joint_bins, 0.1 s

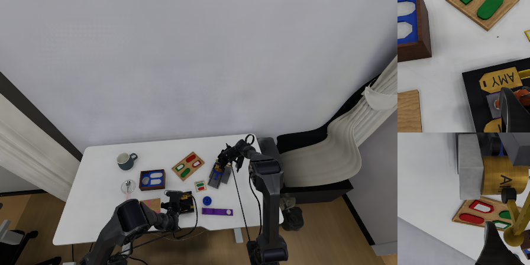R joints -1 130 -82 44 40 86, 458 -204 140, 23 43 -87, -88 47 0, 34. L joints -60 129 -46 -66 -39 17, 280 33 92, 68 -11 -73, -15 -99 1, 11. Camera -44 -66 1058, 61 -4 -79, -9 -100 -2

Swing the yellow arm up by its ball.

128 128 128 128 128 128 89 128 128 128 128 128 128 0
